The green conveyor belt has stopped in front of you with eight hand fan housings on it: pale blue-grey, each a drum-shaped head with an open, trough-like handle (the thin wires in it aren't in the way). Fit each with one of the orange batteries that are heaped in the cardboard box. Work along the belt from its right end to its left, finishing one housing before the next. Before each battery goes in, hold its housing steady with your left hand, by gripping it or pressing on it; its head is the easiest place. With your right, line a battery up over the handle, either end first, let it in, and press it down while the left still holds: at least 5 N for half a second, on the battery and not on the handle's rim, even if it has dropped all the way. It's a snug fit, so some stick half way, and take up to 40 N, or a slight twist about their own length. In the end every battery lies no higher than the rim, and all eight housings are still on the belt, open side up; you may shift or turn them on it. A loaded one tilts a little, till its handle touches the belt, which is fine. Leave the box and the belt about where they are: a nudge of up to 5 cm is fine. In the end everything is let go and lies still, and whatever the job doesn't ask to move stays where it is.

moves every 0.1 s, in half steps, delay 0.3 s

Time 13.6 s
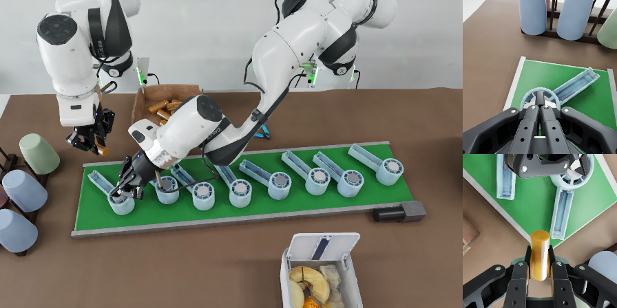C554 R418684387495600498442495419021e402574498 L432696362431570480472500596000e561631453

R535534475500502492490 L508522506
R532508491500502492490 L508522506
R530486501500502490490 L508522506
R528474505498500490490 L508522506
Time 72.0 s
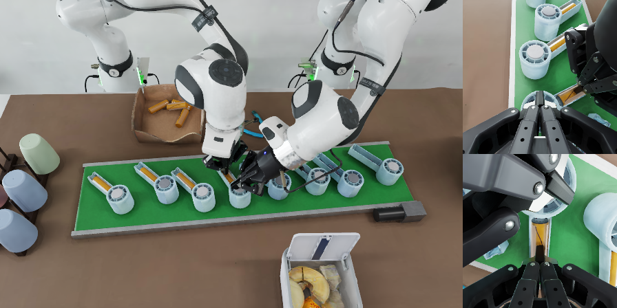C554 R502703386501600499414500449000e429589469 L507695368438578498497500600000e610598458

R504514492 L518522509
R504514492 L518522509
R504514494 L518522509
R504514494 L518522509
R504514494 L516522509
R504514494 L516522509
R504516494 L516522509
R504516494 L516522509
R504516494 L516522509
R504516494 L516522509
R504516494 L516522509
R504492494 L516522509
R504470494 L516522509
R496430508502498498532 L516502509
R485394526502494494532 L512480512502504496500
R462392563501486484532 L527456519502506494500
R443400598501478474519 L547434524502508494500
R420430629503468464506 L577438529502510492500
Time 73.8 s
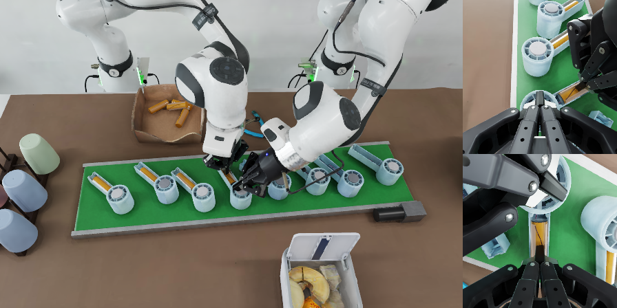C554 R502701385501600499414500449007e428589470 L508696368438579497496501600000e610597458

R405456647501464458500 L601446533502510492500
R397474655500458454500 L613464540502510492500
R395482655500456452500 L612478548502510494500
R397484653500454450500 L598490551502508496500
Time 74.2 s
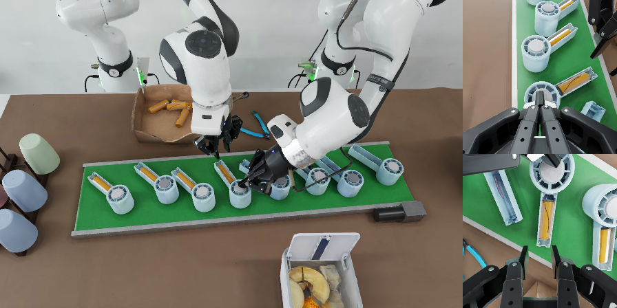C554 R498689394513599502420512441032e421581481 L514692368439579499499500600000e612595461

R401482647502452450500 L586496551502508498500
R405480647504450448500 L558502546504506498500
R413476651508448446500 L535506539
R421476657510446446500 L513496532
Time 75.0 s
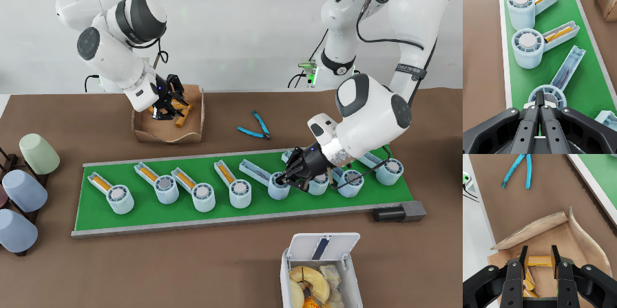C554 R469690434550582528470547417032e400573510 L536696373443582503506500600000e620591468

R498570552501486478500 L499478520
R511560524498494486500 L501480518
R516554509498496490500 L506482514
R516532501498498490500 L506488510
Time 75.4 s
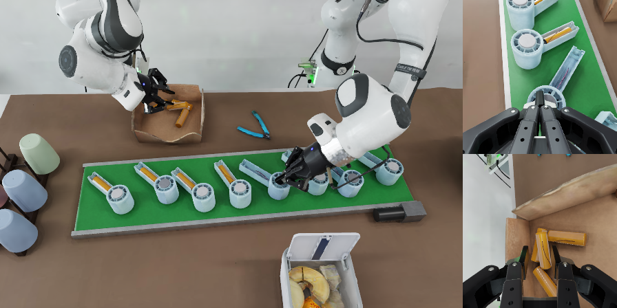C554 R460697450555572541492554416032e396573512 L536696373442581504506500600000e620590468

R516512499498500490500 L504494504
R514496494496500490500 L502500502
R516486493496500488500
R516484491494500488500 L498504498
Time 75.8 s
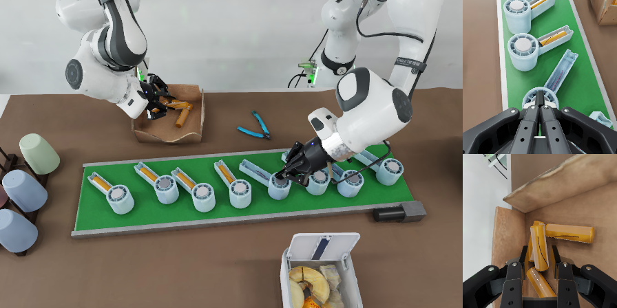C554 R459706453555571543495555417032e399573506 L536693375442582504506499600000e619588470

R516484491494500488500 L496502496
R514486492496500492500 L496502496
R510488496498500494500 L496502496
R506490498 L496502496
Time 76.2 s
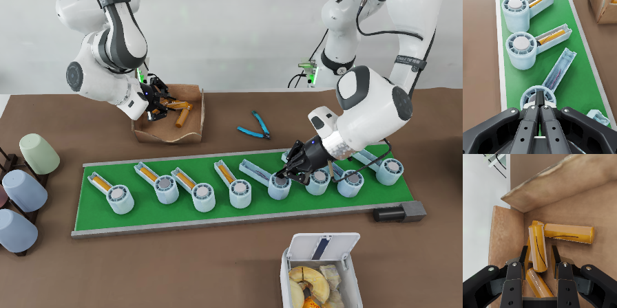C554 R460707453556571543495555416032e400573504 L537693376443582504506499600000e618588471

R504492502 L496502496
R502494504 L496500496
R500496504 L496500496
R500496502 L496500496
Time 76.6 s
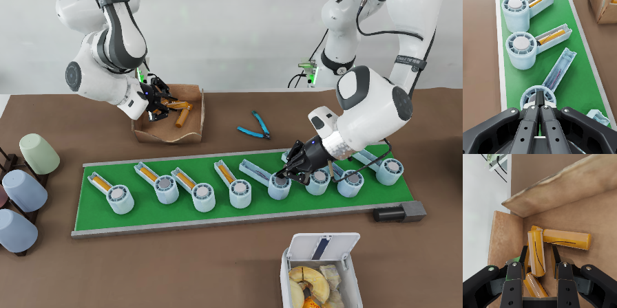C554 R461706452558570542497553415032e400573504 L537693376443582504506499600000e618588471

L496500496
L496500496
L496500494
L496500494
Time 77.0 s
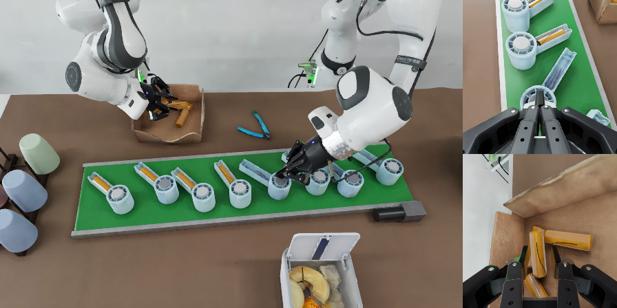C554 R462705452558569542497554416032e400573504 L537693376443582504506499600000e618588471

L496498494
L496498494
L498498496
L498498496
hold
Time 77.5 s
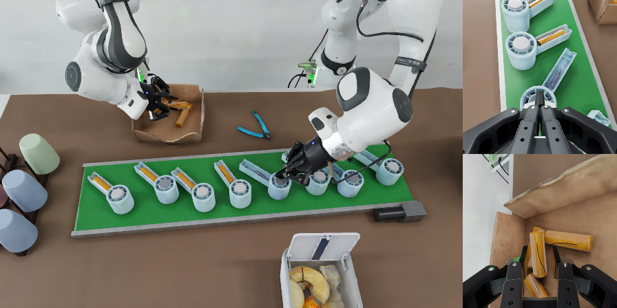C554 R462705452559569542497554416032e400573505 L537694376442582505506499600000e619588471

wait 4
R500510510500500496505 L500508500
R501518516498500490505 L500514500
R501522516498500490505 L500518500
R499524516498500494500 L502520500
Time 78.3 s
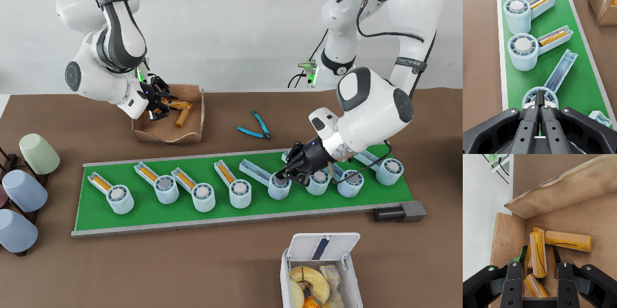C554 R462705452559569542498554416032e400573505 L536693375442581504506499600000e619589470

R500526512 L504520500
R500526508 L506520500
R500528506 L508522500
R500530506 L508522500
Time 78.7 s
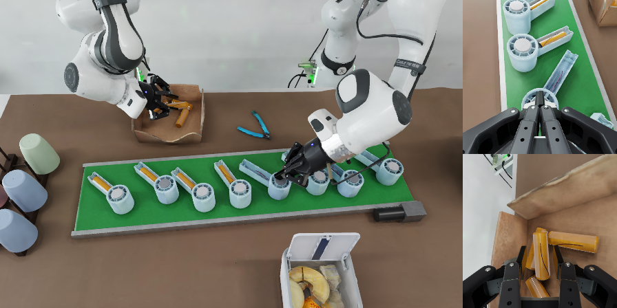C554 R462706454562567542499554416037e399573505 L536694375441581505506499600000e619589469

R500532506 L508520500498500494500
R502534506 L510516500498500494500
R502536506 L510514500496500494500
R502538506 L510512500496500494500
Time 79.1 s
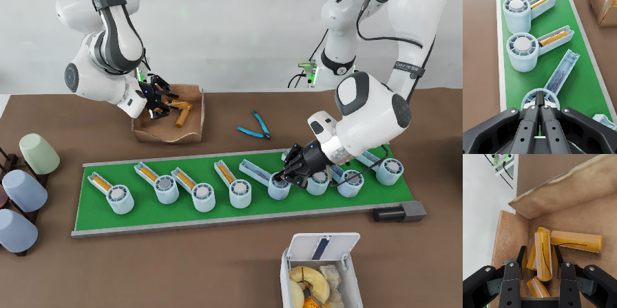C554 R462706455563566542500554416037e399573505 L535696375440580505506498600000e620590468

R500538506 L510512502498500494500
R500540504 L510512504498502494500
R500536502 L510512506
R500532502 L510512506
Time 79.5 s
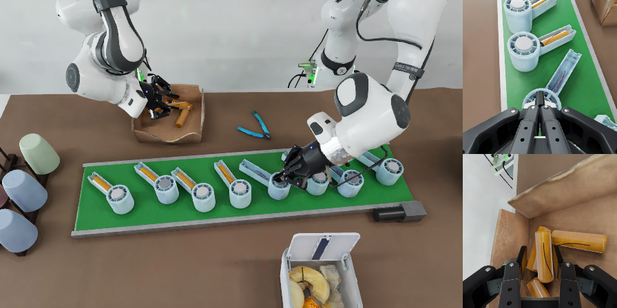C554 R462708456563566541500553415037e400573504 L535696374440580504506499600000e620590468

R500530500 L510512506
R500528500 L510512506
R500528500 L510512506
R500528500 L510512506
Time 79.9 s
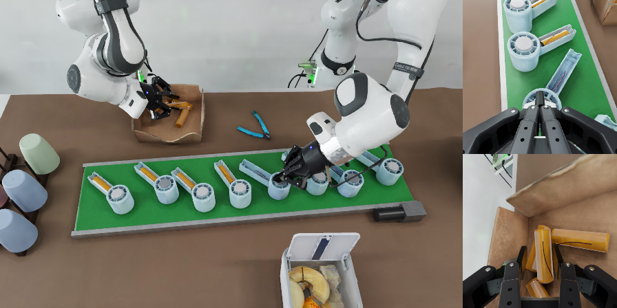C554 R462709457563566541500553415037e400573503 L535696374441580504506499600000e620590468

R500524500 L510512506
R500518500 L510512506
R500508498 L510512506
R502500496 L510512506
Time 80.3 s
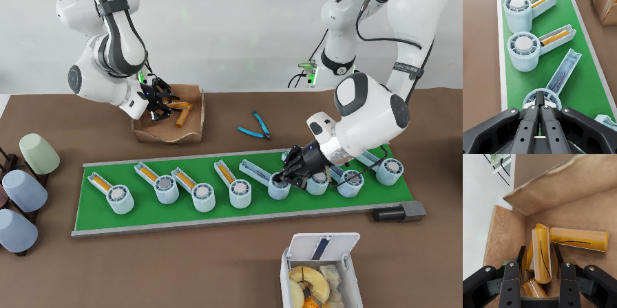C554 R462711457563566541499553415037e401573502 L535696374441580504506500600000e620590468

R502498494 L510512506
R502498494 L510512506
R502498494 L510512506
R500498496 L510512506
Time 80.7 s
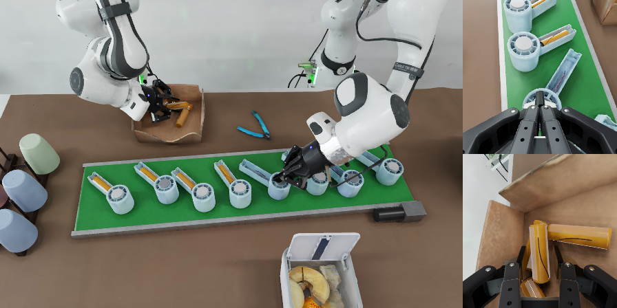C554 R462713457562567541499553415037e402574501 L535696374441580504506500600000e620590468

L510512506
L510512506
L510512506
R498498498502500500463 L510512506
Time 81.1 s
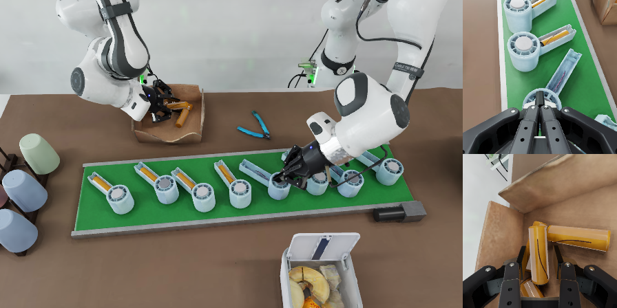C554 R462713457561567541500553415037e402574500 L535696374441580504506500600000e620590468

R498498498502500500463 L508514506
R498498500502500500464 L506516506
R496500496500500500478 L504518506
R496478494500500500479 L504518506
R496456490500500500479 L504518506
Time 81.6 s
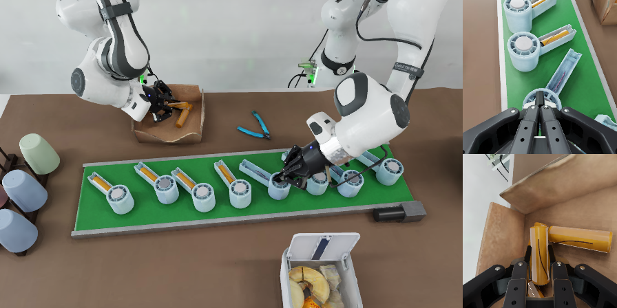C554 R463712457562567542500553415022e402574500 L535696374441580504506500600000e620590468

R495414484 L504518506
R495372484 L504518506
R509344470498502502490 L504518506
R523330459496506502490 L506518506
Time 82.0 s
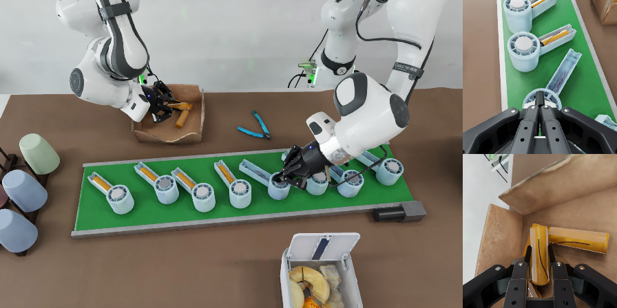C554 R463711455562567542500553415021e402574501 L535696374441581504506500600000e619590468

R552362440492508506490 L506518506
R575402424492508508490 L506518506
R593446413490510514490 L506518506
R607476404489514516490 L506518508
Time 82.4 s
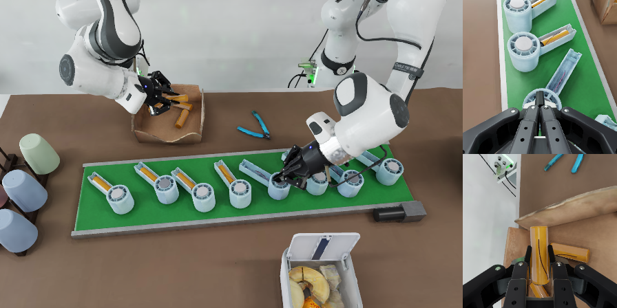C554 R465693447563567540498552415021e398573509 L535696374441581504506500600000e619590468

R620492394487522520490 L506518506
R626498388483526521490 L506518506
R626496384479532525490 L506518506
R626490384475536527490 L506518506
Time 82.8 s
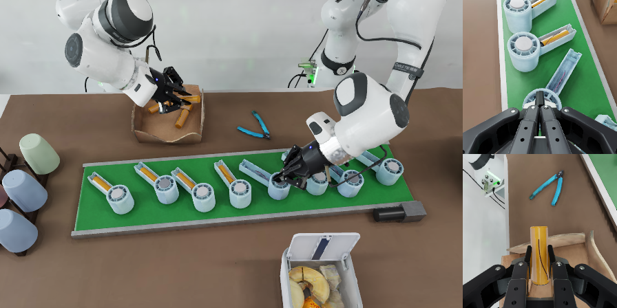C554 R477682432561573530490545411021e399573509 L535696374441581504506500600000e619590468

R618488388473538531490 L506518506
R612486392471540533490 L506518506
R612486392469540533490 L506518508
R614488390469540533490 L506518506
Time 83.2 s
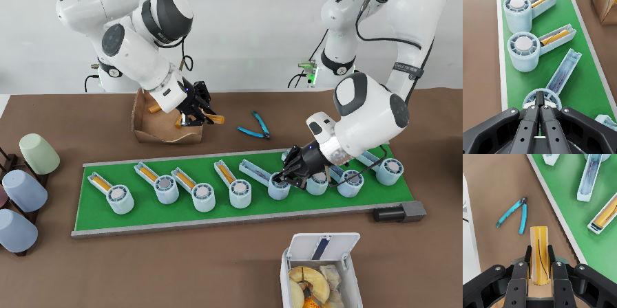C554 R494683414554584510469531410021e408574500 L535696374441581504506500600000e619590468

R612506396475530525490 L506518506
R609524402481522515490 L506518508
R591544419490512508490 L506518506
R572556432494506504490 L506518506
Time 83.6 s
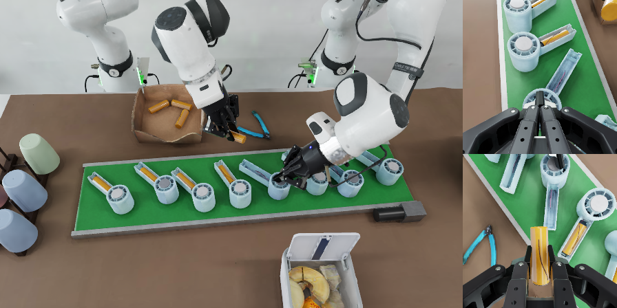C554 R509682398536592487448508415021e417577491 L535696374441581504506500600000e619590468

R550548452494504502490 L506518508
R535532467494502502490 L506518508
R525508483494502502490 L506518508
R518488495 L506518508
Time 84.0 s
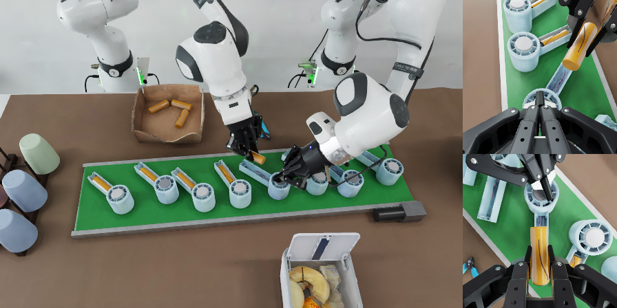C554 R521691388531593481442502419021e427583479 L535696374441581504506500600000e619590468

R514478498 L506518508
R510476500 L506518508
R506478502 L506518506
R506480502 L506518508
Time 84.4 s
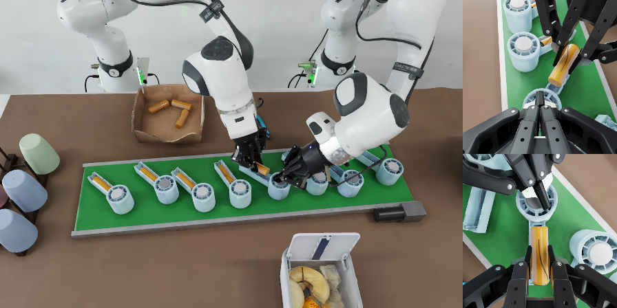C554 R523696384530593481442502419021e430587474 L535696374441581504506500600000e619590468

R504482504 L506518508
R502486506 L506518508
R498488506 L506518508
R494492504 L506518506
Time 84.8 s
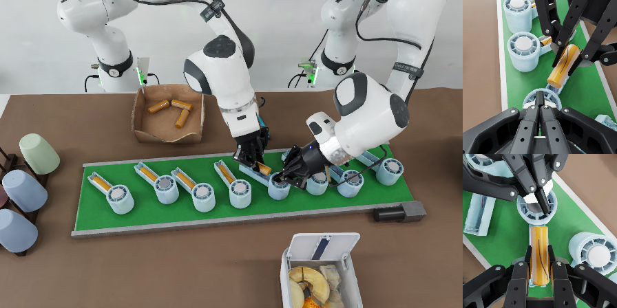C554 R525695384530593479441501419021e431587475 L535696374441581504506500600000e619590468

R492496504 L506518508
R492500504 L506518508
R492502506 L506518508
R494504508 L506518508
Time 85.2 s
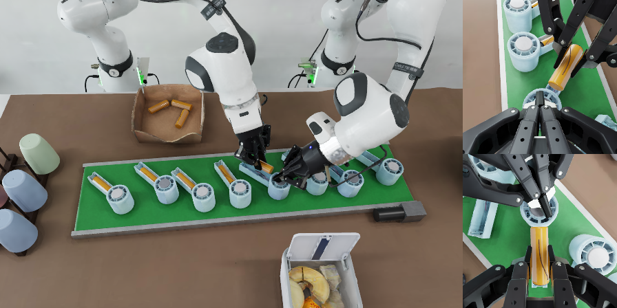C554 R526693384530593478441500419021e431587475 L535696374441581504506500600000e619590468

R494504506 L506518506
R496502506 L506518508
R498500504 L506518508
L506518508
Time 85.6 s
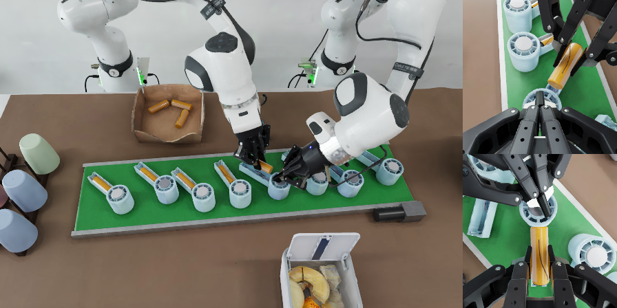C554 R525693384530593478441500419021e431587476 L535696374441581504506500600000e619590468

L506518508
L506518508
L506518508
L506518508
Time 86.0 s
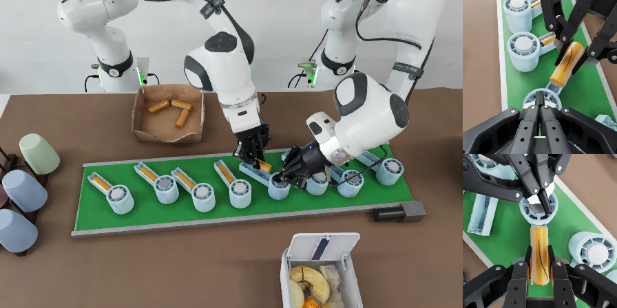C554 R524693385530593478441500419021e430586476 L535696374441581504506500600000e619590468

R500508500 L506518508
R500516500 L506518508
R500524500 L506518508
R502528500 L506518508
R504530496 L506518508
R506530494 L506518508
R508530492 L506518508
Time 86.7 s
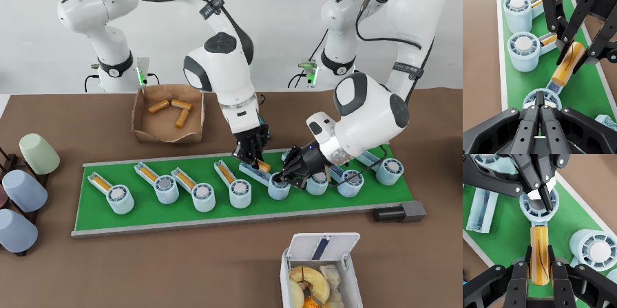C554 R524695386529593479441500419021e430586476 L535696374441581504506500600000e619590468

R510530490 L506518508
R510526490 L506518508
R512524488 L506518508
R512518488 L506518508
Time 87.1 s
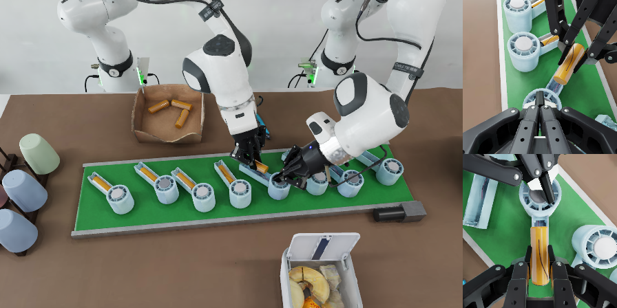C554 R523697387529593479441500419021e430586476 L535696374441581504506500600000e619590468

R512514486 L506518508
R512514486498500496514 L506518508
R512514486498500496507 L506518508
R512514488498500498507 L506518508
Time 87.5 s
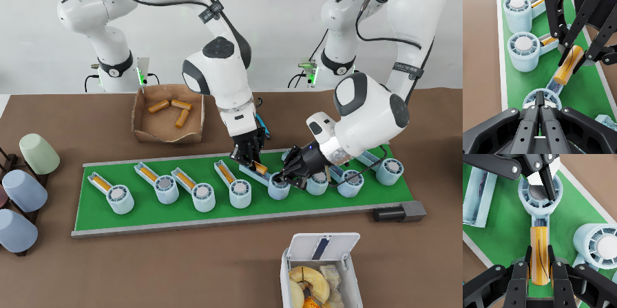C554 R522699387529593479441500419021e431587476 L535696374441581504506500600000e619590468

R510510492 L506518508
R508488494 L506518508
R508464494 L506518508
R510458492 L506518508
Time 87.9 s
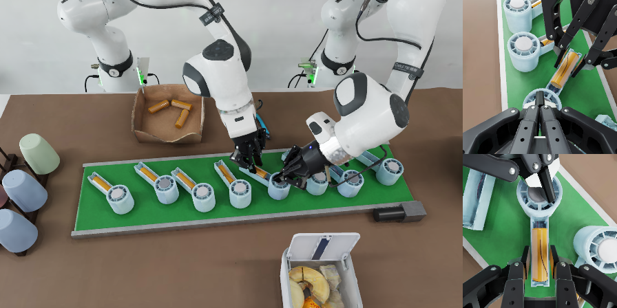C554 R523700386530593478441500419028e431587475 L535696374441581504506500600000e619590468

R510462492 L506518508
R504472498 L506518508
R500480502 L506518508
R498488506504500502472 L506518508
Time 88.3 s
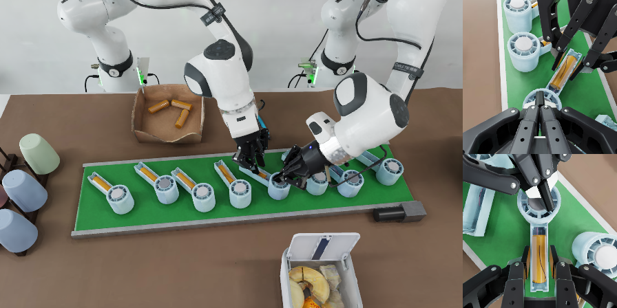C554 R525698384531592477441500419028e432588474 L535696374441581504506500600000e619590468

R496492506504500502472 L506518508
R496502506502500502472 L506518508
R496514504502500500488 L506518508
R496522504 L506518508
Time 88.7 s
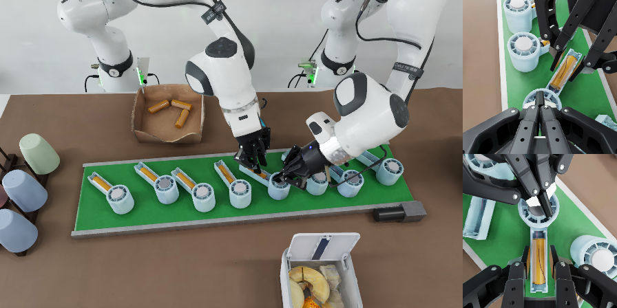C554 R526696384531592477441500419020e432588474 L535696374441581504506500600000e619590468

R496530504 L506518508
R498534504 L506518508
R498536504 L506518508
R500534502 L506518508
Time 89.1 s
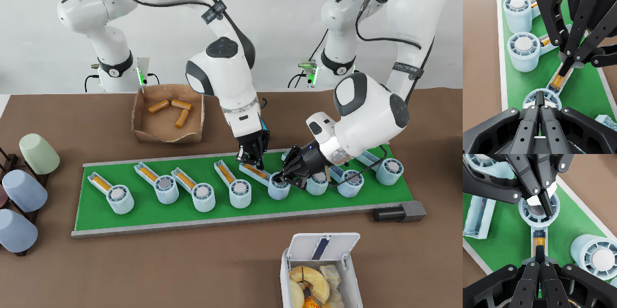C554 R526696384530593478441500419000e432588474 L535696374441581504506500600000e619590468

R500532500 L506518508
R500530500 L506518508
R500530500 L506518508
R498532502 L506518508
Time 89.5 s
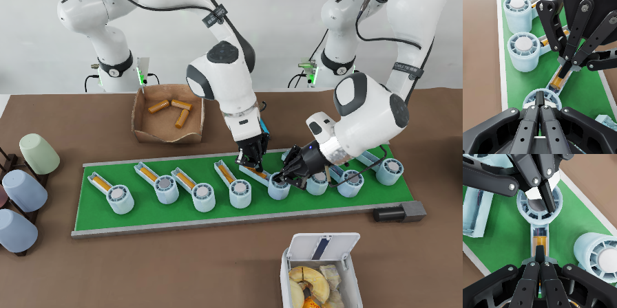C554 R525700384529593479441500419000e433589473 L535696374441581504506500600000e619590468

R496536504 L506518508
R494544506 L506518508
R492552508 L506518508
R490558510 L508518506
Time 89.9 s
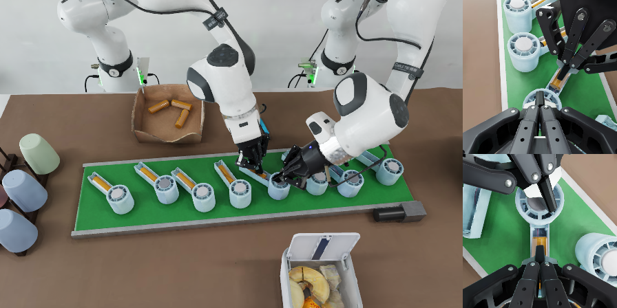C554 R525702384530593479441500419000e433589473 L535696374441581504506500600000e619590468

R490564510 L510520506
R490562510 L514520506
R492560510 L516522507
R496536504 L518522507
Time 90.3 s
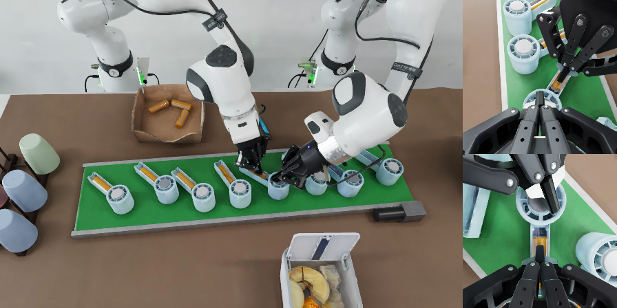C554 R525702384530593478441500419000e433589473 L534696374441581504507500600000e619590468

R500512500 L518522507
R500512500 L518520507
R500512500 L518522507
R500514500 L516520509
R500514500 L516520509
R498514500 L514520508
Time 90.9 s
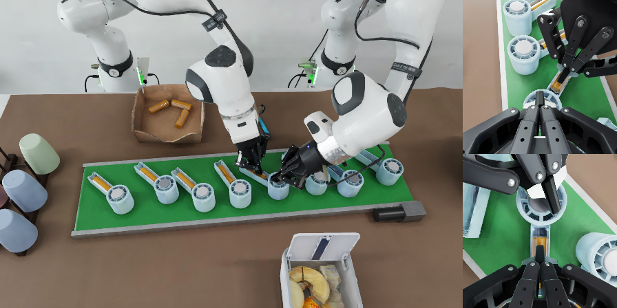C554 R525702384531593478441500419000e433589473 L534696374441581504507501600000e619590468

R498514500 L514520508
R498514500 L514520508
R500514500 L514520508
R500514500 L514520508
R500514500 L516520509
R500514500 L516520509
R500514500 L516520509
R500514500 L516520509
R500490500 L516520509
R500464500 L516520509
R481424517502496502528 L516500509502500494500
R463386533502492502528 L516480509502500492500
R426384568504482500528 L534458513502502490500
R393394598506474500515 L551438516502504488500
R364426625508464502500 L581442519503504484500
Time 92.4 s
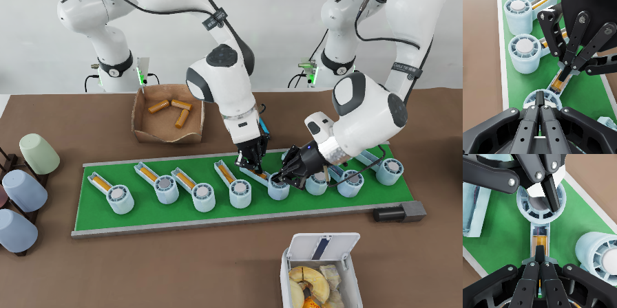C554 R525701385529593479441501419007e432588474 L534696374441581503507501600000e619590468

R347452641508458504500 L603452522501506482500
R343468645510452504500 L615470528501506482500
R345472645512448506500 L617484532501508484500
R347472643514440508500 L609502536503506484500
